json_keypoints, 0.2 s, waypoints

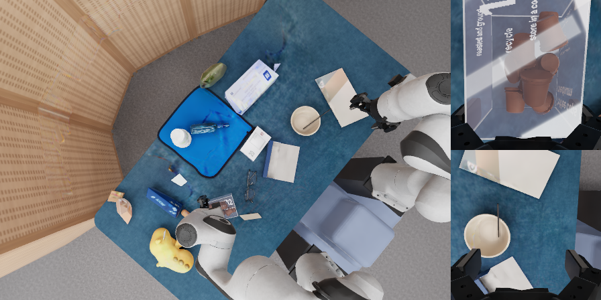R 331 -252 304, 0 -1 -100, -100 2 0, 85. L 487 342 45, -9 -14 -99, -84 54 0, 85. Camera 569 161 1167, 3 -4 -100, -76 -65 0
{"right": {"points": [331.1, -251.4, 423.9, 383.5, -253.3, 303.9, 278.6, -251.5, 303.9]}, "left": {"points": [498.5, 358.6, 163.0, 443.1, 370.4, 44.9, 531.1, 313.3, 44.5]}}

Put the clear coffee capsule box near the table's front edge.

{"left": {"points": [497.3, 359.1, 164.8, 442.0, 370.9, 46.7, 530.1, 314.0, 46.3]}}
